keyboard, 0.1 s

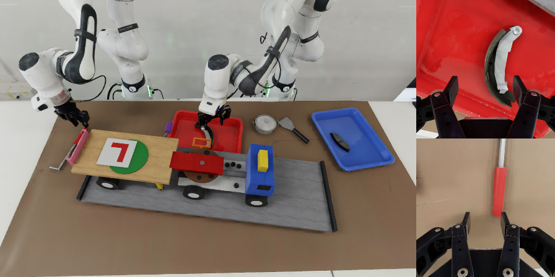R -527 829 660, 8 100 5, -98 7 21, 46. L 49 825 664, 0 100 2, -94 1 -34, 72. Camera 907, 3 81 58, 100 -3 0

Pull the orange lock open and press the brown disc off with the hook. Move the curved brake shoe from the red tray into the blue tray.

R> a2 f1 w1 x1 L> a2 f1 w1
